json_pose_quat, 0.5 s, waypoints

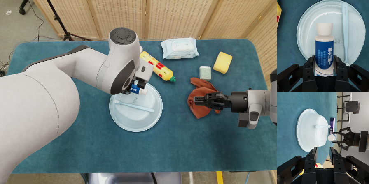R 459 -240 199, 12 90 -42, 6 41 91, 27. L 527 38 149, -1 0 -100, -96 29 1, 37. Camera 233 -19 837, 37 3 -93, 6 -100 -1
{"right": {"position": [0.459, -0.240, 0.199], "rotation": [0.035, 0.058, 0.839, 0.539], "gripper": 0.027}, "left": {"position": [0.527, 0.038, 0.149], "rotation": [0.006, 0.596, -0.803, -0.002], "gripper": 0.037}}

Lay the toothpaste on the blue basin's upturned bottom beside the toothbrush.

{"right": {"gripper": 0.028}, "left": {"position": [0.506, -0.004, 0.111], "rotation": [0.000, 0.639, -0.770, 0.000], "gripper": 0.000}}
